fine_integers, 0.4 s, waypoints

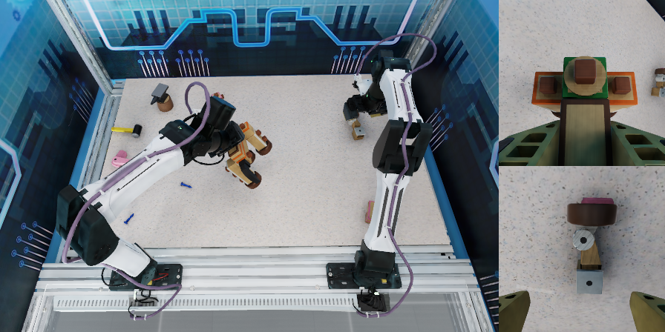R 496 -363 98, 15 5 -99, 17 -99 -2, 75. L 329 57 219, 56 -30 -77, 29 -80 52, 31. Camera -165 -2 933, 49 1 -87, -1 -100 -2
49586,-36300,9847,-30846,-2610,-2410,7525,32885,5688,21938,25244,6125,7005,3111

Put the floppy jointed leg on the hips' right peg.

48297,-37447,6207,-31123,-2548,-732,7582,33288,7841,24487,25332,7059,11202,1774
